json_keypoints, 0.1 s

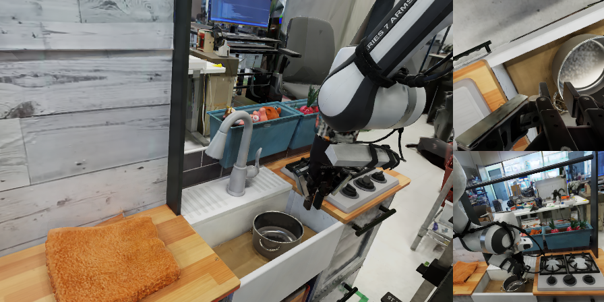R 610 -132 138, -3 4 -100, 36 93 3, 23. Camera 314 394 519, 69 -57 -44, -58 -80 13
{"arm": {"points": [614.3, -137.1, 258.2, 602.8, -152.1, 137.7, 618.2, -111.8, 138.9]}}

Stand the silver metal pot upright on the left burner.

{"arm": {"points": [625.8, -130.0, 250.6, 613.9, -143.1, 129.9, 629.3, -102.4, 131.9]}}
